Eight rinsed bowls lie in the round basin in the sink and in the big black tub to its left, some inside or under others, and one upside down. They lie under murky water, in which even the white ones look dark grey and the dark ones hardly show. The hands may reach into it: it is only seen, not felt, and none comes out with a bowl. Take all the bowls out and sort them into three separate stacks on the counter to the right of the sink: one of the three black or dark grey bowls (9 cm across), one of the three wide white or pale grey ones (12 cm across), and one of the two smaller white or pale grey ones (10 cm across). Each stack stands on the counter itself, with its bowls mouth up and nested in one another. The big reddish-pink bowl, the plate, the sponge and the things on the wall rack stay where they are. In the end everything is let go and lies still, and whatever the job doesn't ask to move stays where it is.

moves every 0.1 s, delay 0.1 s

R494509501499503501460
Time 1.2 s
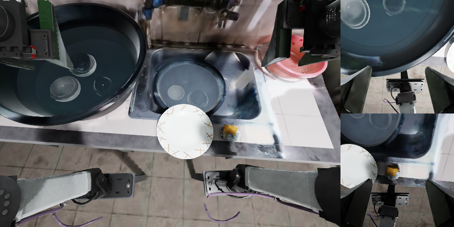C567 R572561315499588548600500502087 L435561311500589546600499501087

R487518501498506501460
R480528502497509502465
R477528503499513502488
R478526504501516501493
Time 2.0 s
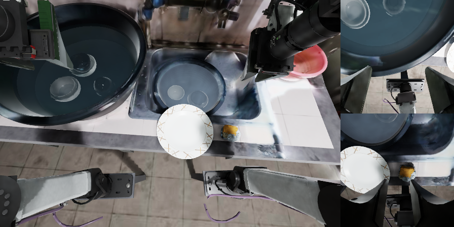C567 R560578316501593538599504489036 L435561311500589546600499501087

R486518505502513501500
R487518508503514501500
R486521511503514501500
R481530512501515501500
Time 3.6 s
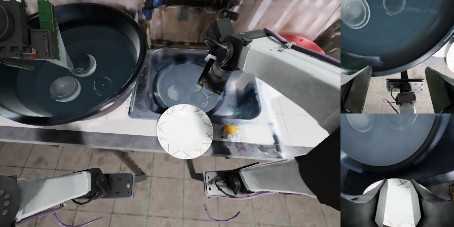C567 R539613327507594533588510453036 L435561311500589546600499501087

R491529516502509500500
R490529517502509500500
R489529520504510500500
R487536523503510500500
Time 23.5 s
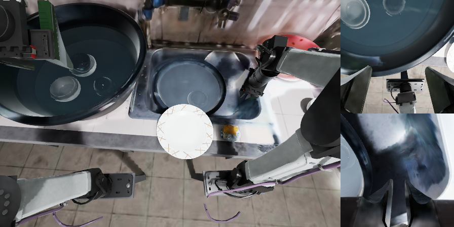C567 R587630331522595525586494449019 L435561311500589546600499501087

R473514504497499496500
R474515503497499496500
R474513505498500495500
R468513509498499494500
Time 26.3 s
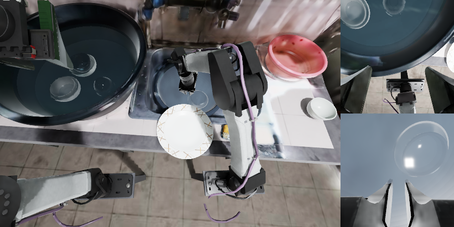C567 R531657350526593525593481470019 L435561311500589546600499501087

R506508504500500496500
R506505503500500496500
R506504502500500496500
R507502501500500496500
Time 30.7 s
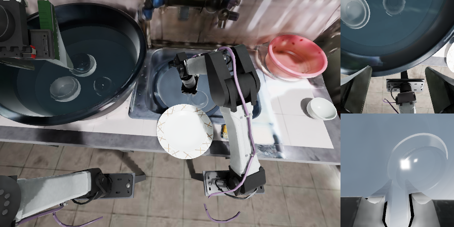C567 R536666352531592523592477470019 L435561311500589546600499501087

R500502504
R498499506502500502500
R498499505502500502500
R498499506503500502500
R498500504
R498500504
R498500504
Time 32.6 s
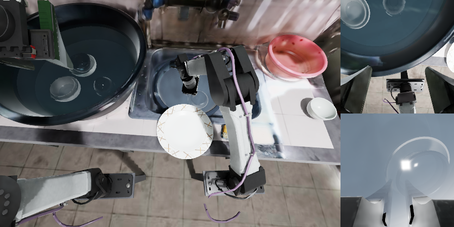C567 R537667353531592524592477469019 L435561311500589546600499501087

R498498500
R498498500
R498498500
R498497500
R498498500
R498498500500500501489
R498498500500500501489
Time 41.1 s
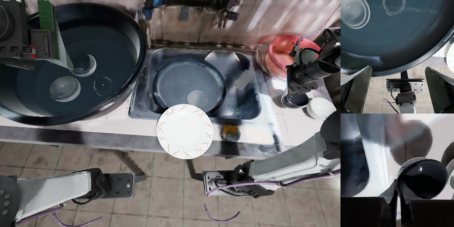C567 R622616325523593530597480489003 L435561311500589546600499501087

R501517511501500498498
R500515509
R499515505
R499509503
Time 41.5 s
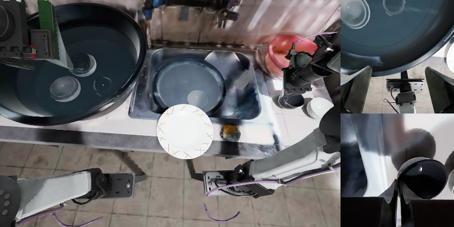C567 R623621327523593530597479489003 L435561311500589546600499501087

R498506502
R496506500499501500524
R496506499498501500524
R496506499498501500518
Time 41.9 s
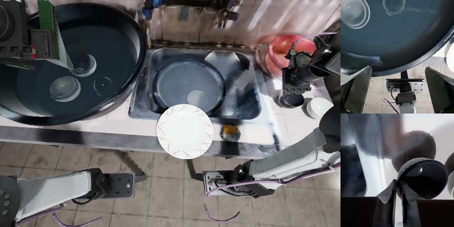C567 R623621328524592532597478489016 L435561311500589546600499501087

R496505499
R496504499
R496503499
R494491497
R493478495
R484465493
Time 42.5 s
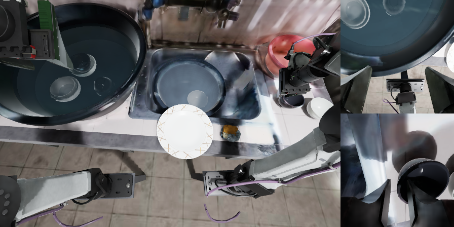C567 R623622328523592531597479489026 L435561311500589546600499501087

R477451493499500500500
R465459498501499499500
R456474501501499498500
R452493500
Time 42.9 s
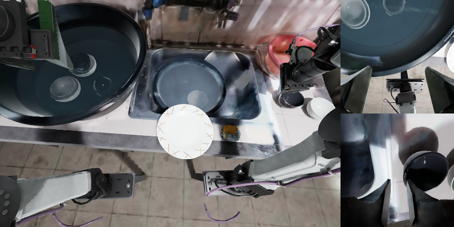C567 R617614329522592532598480492026 L435561311500589546600499501087

R453508496497501498520
R458512498498503497520
R462508503501503495512
R474499505504504494500
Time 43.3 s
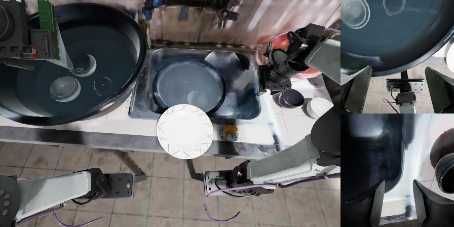C567 R601619328519594528598481497045 L435561311500589546600499501087

R475498507505504494500
R473500508505504494500
R467504508505504494500
R473502506504503495500
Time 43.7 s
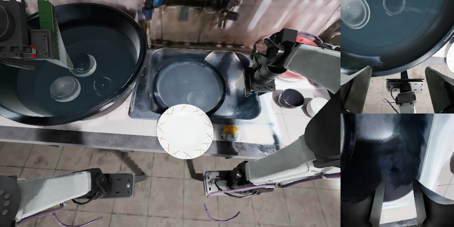C567 R591624330520594529598479498046 L435561311500589546600499501087

R474503506504504495500
R473505506503504495500
R467511506502504495500
R472511504501503496500
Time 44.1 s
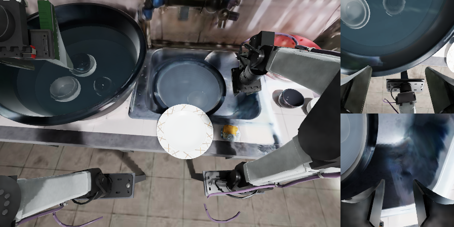C567 R581626333522592532597477499046 L435561311500589546600499501087

R473515502500504496500
R472517502500504495500
R467519503500504495500
R473515502501503495500
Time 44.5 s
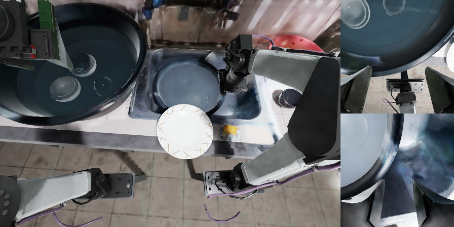C567 R570631335522592532597476501046 L435561311500589546600499501087

R474515502501504495500
R473514504502504495500
R468518505501504495500
R473513505501503496500
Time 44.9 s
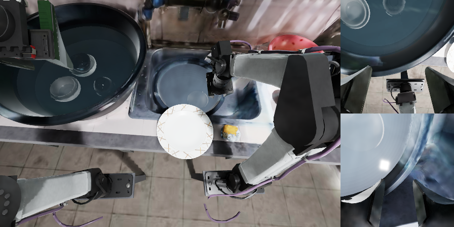C567 R560637335523592531597475502046 L435561311500589546600499501087

R473509509503503496500
R471507513505503496500
R466510515505503495500
R471508511503503495500
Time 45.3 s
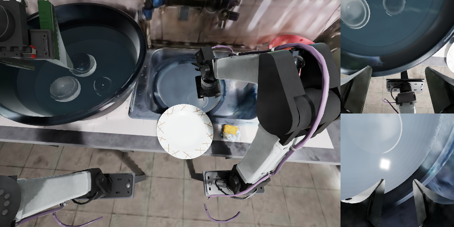C567 R550643336523592531597474504046 L435561311500589546600499501087

R472509510503503495500
R472509510503503495500
R467512510503503495500
R472510505502502495500
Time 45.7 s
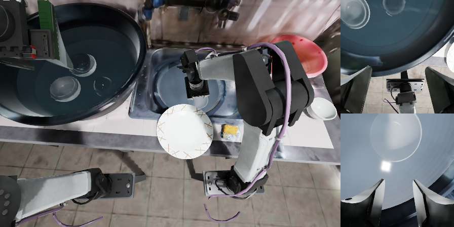C567 R539648340524592532596473504046 L435561311500589546600499501087

R479514505502503495500
R487515507502503495500
R489518510502503495500
R490516509502503495500
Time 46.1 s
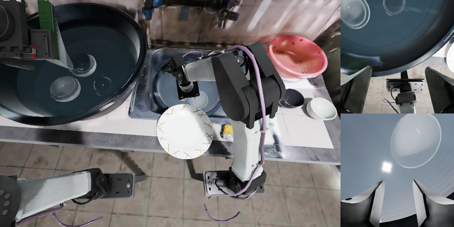C567 R532654342524592532596473505046 L435561311500589546600499501087

R490510508503502495500
R494507508503502496500
R499505507503502496500
R502506507503502496500
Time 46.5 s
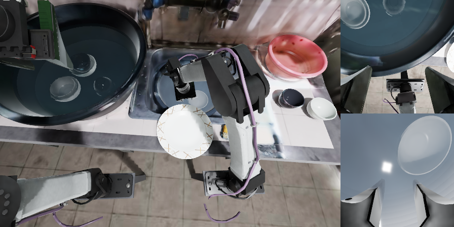C567 R529659343525592531596472505046 L435561311500589546600499501087

R502506506503502496500
R502506507503502496500
R503505507503501495500
R503505508502501495500
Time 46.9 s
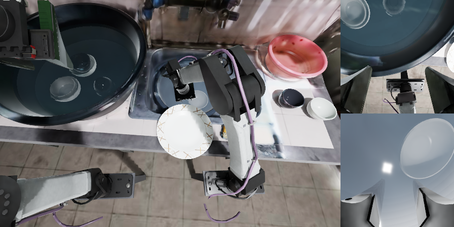C567 R529663344525592532596472505046 L435561311500589546600499501087

R504502507502502495500
R504500506502502496500
R505498504502502496500
R505497503502502496500
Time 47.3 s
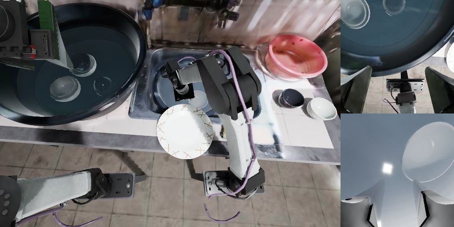C567 R528664345525591532596472505046 L435561311500589546600499501087

R505497503502502495500
R505497503502502495500
R506497502502502495500
R505497502502502495500
R505497502502502495500
R506497502501502495500
R505497502501501495500
R505497502501501495500
R505497502501502495500
R505497502501502495500
R505498502501502495500
R506498501501502495500
R506498501501501495500
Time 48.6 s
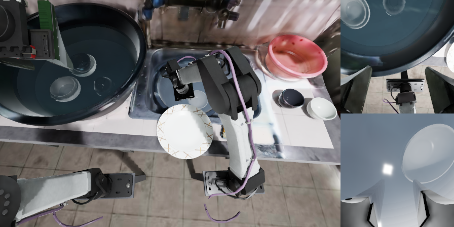C567 R528664345525591533596472505046 L435561311500589546600499501087

R506498501501501495500
R506498501501502495500
R506498501501502495500
R506498501501502495500
R506498501501502495500
R506498501501502495500
R505499500501501496500
R503499500500501497500
R502500499
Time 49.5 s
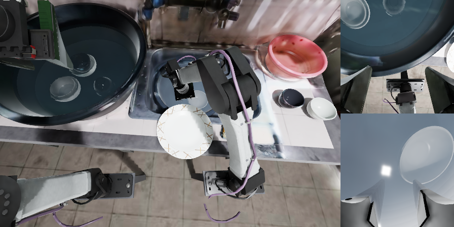C567 R529663346527590534595470504046 L435561311500589546600499501087

hold
R501500497
R501500497
R503508503501500500500 L499508504
R505515510503500500500 L498517508
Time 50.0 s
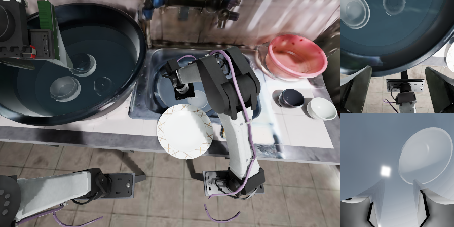C567 R529663347528590534595469503046 L435561311500589546600499501087

R507522513503500500500 L497529515
R509525514503500500500 L495533520501500501500
R507521515503500501500 L495529523504500502500
R504514515504499501500 L494528525504500502500
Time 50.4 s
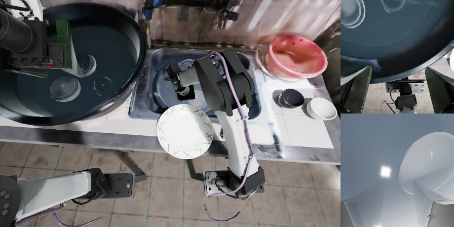C567 R532671348528590534595469502046 L434572314502592540600498501087

R502509514503499501500 L494530527503500502500
R501506512503499501500 L495531527502500502500
R500503509 L494536530499500502500
R500502505 L494540531498500502500
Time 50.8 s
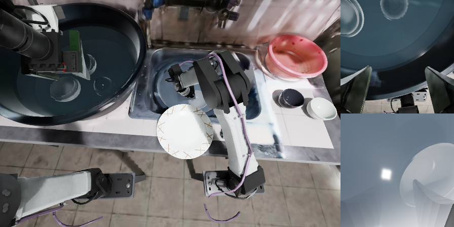C567 R532675351528589536595469502046 L433581319502592540600498501087

R500500504 L494539530497500502500
R500500504501499501460 L494540528497499502500
R501500503501499500460 L494540528498499502500
R501500503500499500472 L494539526498499502500
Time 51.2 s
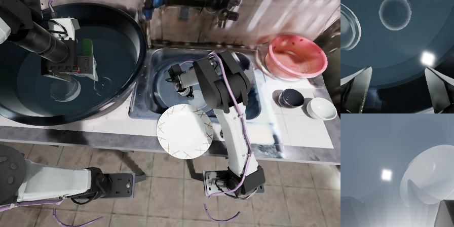C567 R532675351528589536595469501015 L432593327502593536600498501087

R501500503 L495541525498499501500
R500501502 L496543524
L497542522499499501500
L498538519
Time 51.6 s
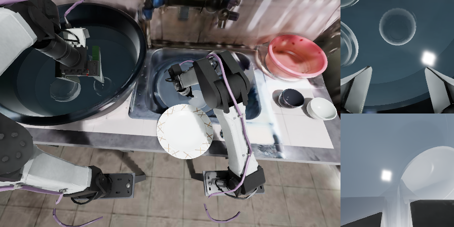C567 R532675352528589537595469501002 L431605333502594533600498501087

L498533518
R501490497 L499523512
R501480493497499500499 L499515507
R503466492 L500509504
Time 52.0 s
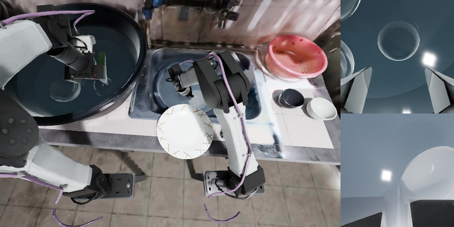C567 R532675352528589537595469502002 L431613337502594533600498500087

R503451492 L500508502
R503439494 L500508500
R505433493502500501499 L500509500
R508436488 L500509499
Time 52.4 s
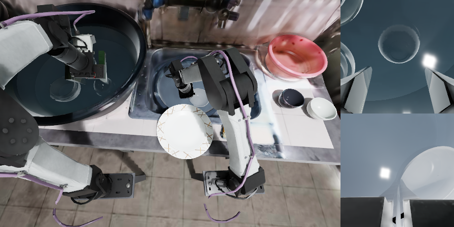C567 R533665351528589536595469502002 L430613338502594534600498500087

R512442481 L500509499
R511457482 L501509499
R512458482499499500499 L500509499
R513455480 L500509499498499501500
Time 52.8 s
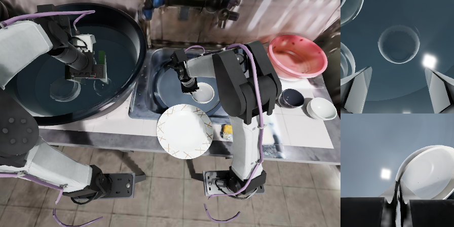C567 R535651349528588538595470501002 L430613338502594535600498500087

R515448478 L500509499498499501500
R511454485 L500509499498499501500
R514456483 L500509499498499501500
R518460477499500500499 L500509499498499501500
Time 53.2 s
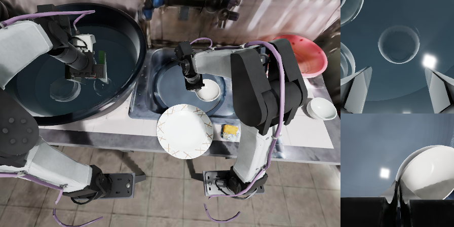C567 R538640346528588539595470500002 L430613338502594535600498500087

R523457471 L500508499
R518463477 L500506499
R521465477 L500502499
R525469473
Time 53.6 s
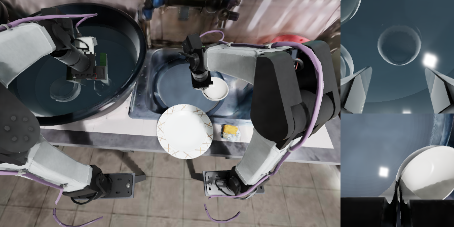C567 R544629342529587539595469499002 L430615338501594533600499501087

R531469467498499500499
R523473474
R522475475
R525479473500498501499
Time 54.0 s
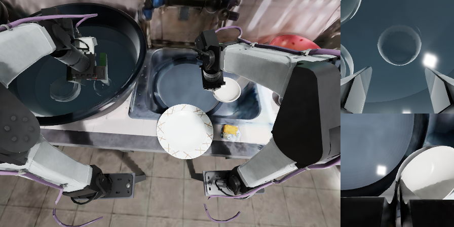C567 R553623336531587538595468497002 L430616338501594533600499501087

R532480468
R524481476
R524482477500498502499
R524486475500498502499
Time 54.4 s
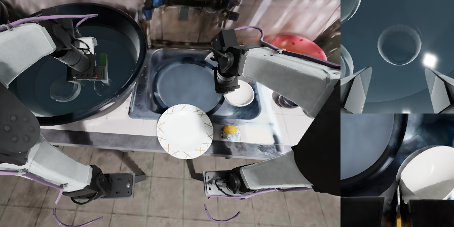C567 R563618329532587537594467496002 L431616337501594533600499501087

R532487469
R523488475
R522488477501497501499
R523491476500496501499
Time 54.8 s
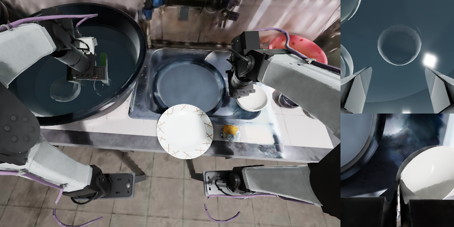C567 R573616323533587536594467494002 L431616337501594533600499501087

R530492472500497501499
R523491479501497501499
R521491480502496502499
R522493479501495502499
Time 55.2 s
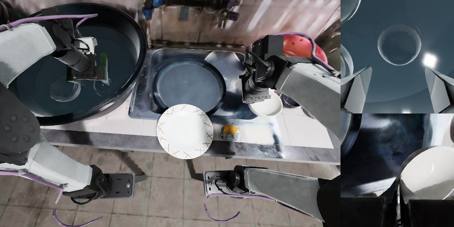C567 R583614316535587534594466493002 L431616337501594533600499501087

R529494474501497502499
R520493481502496501499
R519493482502495501499
R521494482502494502499
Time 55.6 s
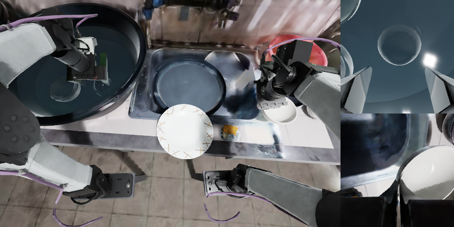C567 R593613310535588532593466491002 L431616337501594533600499501087

R529494477502496501499
R519494483503495501499
R517494484503494501499
R519493484503494502499
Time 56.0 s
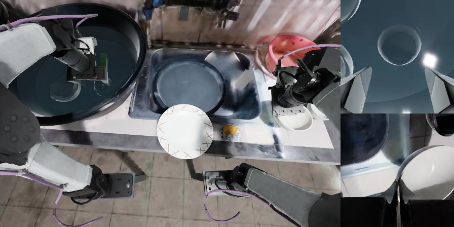C567 R603612303536589530593466490002 L431616337501594533600499501087

R527493479503495501499
R519493485504495501499
R514496488503493501499
R511498491504493502499
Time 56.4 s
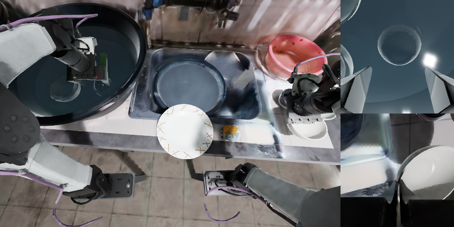C567 R613612295535589527594467489002 L431616337501594533600499501087

R513500489503494502499
R511501491503495502499
R507502495503494502499
R503505500503494502499
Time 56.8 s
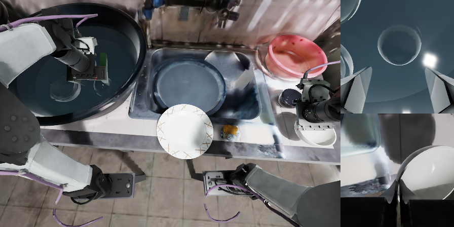C567 R619613290534590527594468489002 L431616337501594533600499501087

R500506503504494502499
R499507505504495501499
R499508505505496501499
R499509505505497500499
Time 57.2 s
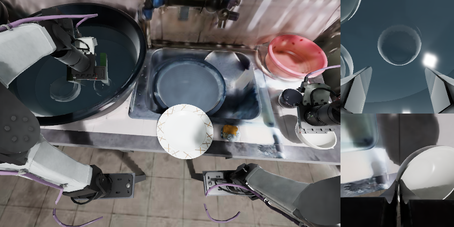C567 R620615288532591526595469492002 L431616337501594533600499501087

R499509505505497500499
R499506506505497500499
R500503507505497500499
R499501508506497500499
